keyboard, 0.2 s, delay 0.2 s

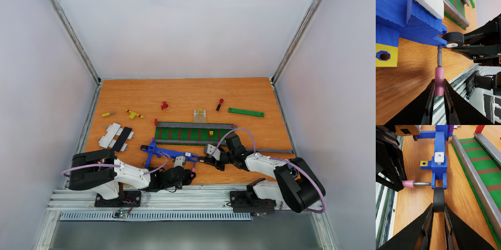R 92 905 348, -75 64 14, 19 1 98, 16. L 21 908 275, 67 66 35, 73 -67 -15, 14. Camera 944, 0 85 52, 100 0 0

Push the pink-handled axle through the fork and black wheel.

R> x16 L> x14
